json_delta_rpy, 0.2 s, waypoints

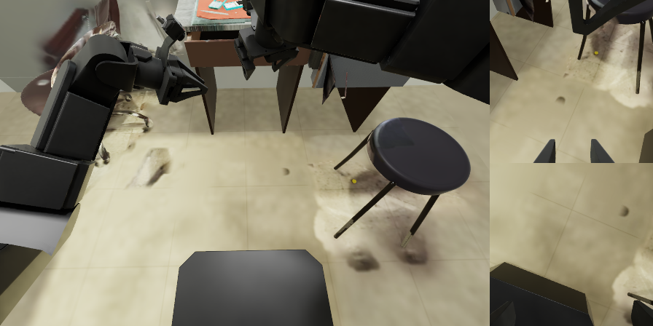R 630 -21 132, 24 11 -96, 39 -92 0, 71. L 583 116 128, 32 -76 -57, -92 -39 0, 22. Base. Camera 216 22 429, 49 0 -87, -2 -100 0

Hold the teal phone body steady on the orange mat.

{"right": {"position": {"x": 0.7, "y": -0.8, "z": 1.0}, "rotation": {"roll": 0.1, "pitch": 0.0, "yaw": -0.1}}, "left": {"grip": 0.21}, "base": {"forward": 1.0, "left": 0.0, "turn_left": 0.0}}
